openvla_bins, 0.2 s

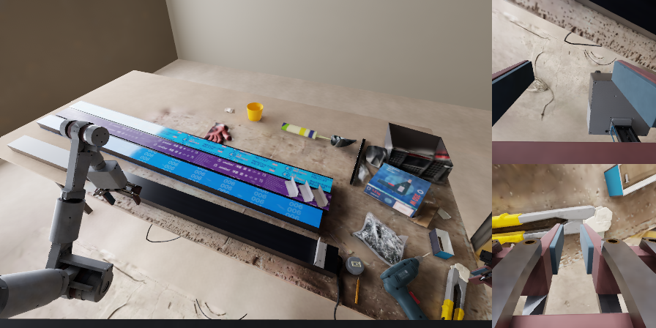R 703 344 649, 10 63 77, 71 -59 39, 18. L -409 133 728, -2 68 74, 100 0 2, 78. Base. Camera 803, 0 -71 -71

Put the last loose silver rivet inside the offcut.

112 168 99 119 140 156 66 128 128 128 128 128 128 255 128 128 128
